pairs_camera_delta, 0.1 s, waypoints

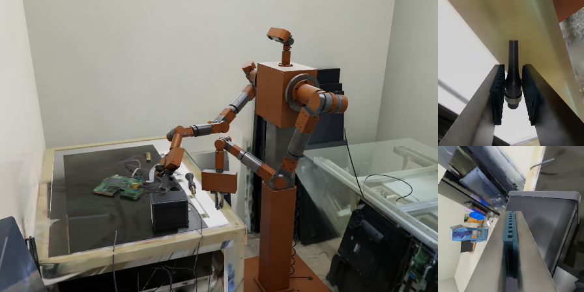R -232 167 1662, -19 82 -54, -51 39 77, 0. L 1 270 1848, -1 97 26, 97 7 -22, 16. Camera 896, 0 -94 -34

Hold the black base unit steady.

R: position x=+0 y=+10 z=+5 rotation rx=+0.4 ry=-0.3 rz=+0.1 | L: position x=-34 y=-18 z=-40 rotation rx=+0.8 ry=+22.1 rz=+7.9 grip=-16
